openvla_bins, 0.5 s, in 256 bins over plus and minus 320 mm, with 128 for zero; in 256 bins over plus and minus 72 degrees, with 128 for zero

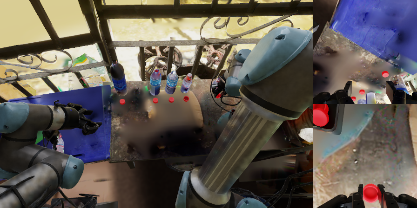R 347 -49 983, -5 46 89, -100 -9 -1, 28. L -249 59 710, 36 9 93, -66 -68 32, 64. Camera 867, 5 -46 -89

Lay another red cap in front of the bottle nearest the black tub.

128 128 128 128 128 128 0 73 140 137 124 123 129 184
